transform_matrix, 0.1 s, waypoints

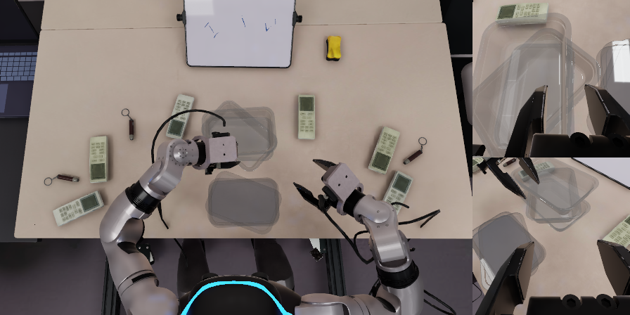R 259 -154 147, 58 63 -52, 73 -68 -1, 60. L 320 -1 101, 15 -70 -70, -99 -5 -16, 37. Camera 153 -13 846, 21 1 -98, -2 -100 -2
right matrix: 0.359 0.734 0.577 0.259 0.372 -0.679 0.632 -0.154 0.856 -0.012 -0.517 0.147; gripper: 0.060
left matrix: -0.078 -0.986 0.149 0.320 -0.717 -0.048 -0.695 -0.001 0.692 -0.161 -0.703 0.101; gripper: 0.037

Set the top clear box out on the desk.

right matrix: 0.358 0.738 0.572 0.260 0.376 -0.675 0.635 -0.154 0.855 -0.012 -0.519 0.146
left matrix: -0.072 -0.987 0.146 0.319 -0.717 -0.051 -0.695 -0.001 0.693 -0.155 -0.704 0.086; gripper: 0.036
